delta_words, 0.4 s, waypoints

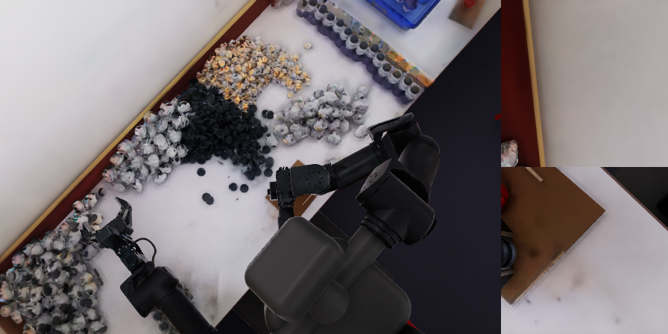R 94 1409 144, 0 100 1, -100 0 -5, 28. L -446 1265 89, -63 24 74, 77 3 64, 107. Camera 1433, 0 99 16, 100 0 0

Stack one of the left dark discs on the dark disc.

R left 1 up 1 near 1 tipaway 0 open 15
